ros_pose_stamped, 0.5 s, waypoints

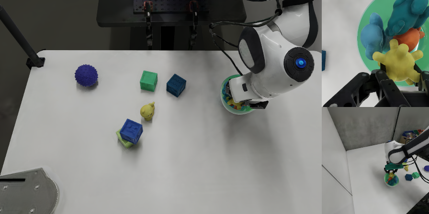R 553 193 95, -29 -7 -96, 50 84 -21, 40. Camera 956 -73 836, -46 1 -89, 2 100 0
pose: {position: {x: 0.5534, y: 0.1925, z: 0.0951}, orientation: {x: -0.273, y: -0.950, z: 0.074, w: 0.130}}
gripper: {position: 0.0398}

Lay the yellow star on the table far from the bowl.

pose: {position: {x: 0.5528, y: 0.1625, z: 0.1451}, orientation: {x: -0.236, y: -0.962, z: 0.060, w: 0.126}}
gripper: {position: 0.0006}
